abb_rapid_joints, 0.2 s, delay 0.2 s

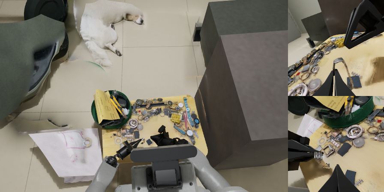R joints 12 -26 28 103 -29 -25 21, 420 -8 115, 46 77 -45, 67 -63 -39, 0. L joints -15 28 -24 -90 0 -30 24, 415 68 99, 55 -83 -7, -80 -51 -31, 2. Camera 6 55 1504, 45 -2 -89, -8 -100 -1
T_ROB_R: MoveAbsJ [11.6,-26.4,27.6,102.9,-28.7,-24.7,20.7], vmax, fine, tool0;
T_ROB_R: g_MoveTo 0.0;
T_ROB_L: MoveAbsJ [-14.8,28.0,-24.4,-90.1,-0.4,-29.9,23.7], vmax, fine, tool0;
T_ROB_L: g_MoveTo 2.2;

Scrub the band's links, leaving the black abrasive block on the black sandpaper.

T_ROB_R: MoveAbsJ [12.0,-22.9,30.4,104.5,-22.6,-32.2,7.1], vmax, fine, tool0;
T_ROB_R: g_MoveTo 47.6;
T_ROB_L: MoveAbsJ [-15.3,30.2,-22.8,-89.9,2.2,-31.5,25.3], vmax, fine, tool0;
T_ROB_L: g_MoveTo 0.0;
